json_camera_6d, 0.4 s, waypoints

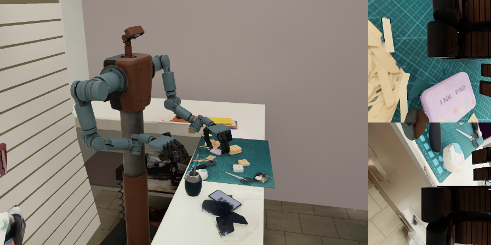R -34 182 1736, 35 85 39, -36 -26 90, 83, tips -75 -62 116, -96 -156 118, -74 -170 114, -14 -81 61, 6 -92 53. L 200 157 1996, 1 95 32, 72 22 -66, 92, tips -76 63 115, -95 166 113, -71 179 110, -12 82 61, 8 92 53. Camera 855, 0 -94 -34
{"right": {"position": [-0.034, 0.182, 1.736], "rotation": [-0.862, 0.457, -0.217, -0.363, -0.259, 0.895], "gripper": 0.083, "thumb": [-0.075, -0.062, 0.116], "index": [-0.096, -0.156, 0.118], "middle": [-0.074, -0.170, 0.114], "ring": [-0.014, -0.081, 0.061], "little": [0.006, -0.092, 0.053]}, "left": {"position": [0.200, 0.157, 1.996], "rotation": [0.693, -0.238, 0.681, 0.721, 0.221, -0.657], "gripper": 0.092, "thumb": [-0.076, 0.063, 0.115], "index": [-0.095, 0.166, 0.113], "middle": [-0.071, 0.179, 0.110], "ring": [-0.012, 0.082, 0.061], "little": [0.008, 0.092, 0.053]}}

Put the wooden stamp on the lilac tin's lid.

{"right": {"position": [-0.033, 0.182, 1.736], "rotation": [-0.863, 0.457, -0.217, -0.363, -0.259, 0.895], "gripper": 0.085, "thumb": [-0.074, -0.062, 0.116], "index": [-0.096, -0.156, 0.118], "middle": [-0.074, -0.170, 0.114], "ring": [-0.014, -0.082, 0.062], "little": [0.006, -0.092, 0.053]}, "left": {"position": [0.200, 0.127, 1.984], "rotation": [0.693, -0.243, 0.679, 0.721, 0.221, -0.657], "gripper": 0.094, "thumb": [-0.076, 0.063, 0.115], "index": [-0.094, 0.166, 0.114], "middle": [-0.071, 0.179, 0.111], "ring": [-0.012, 0.082, 0.061], "little": [0.008, 0.092, 0.053]}}
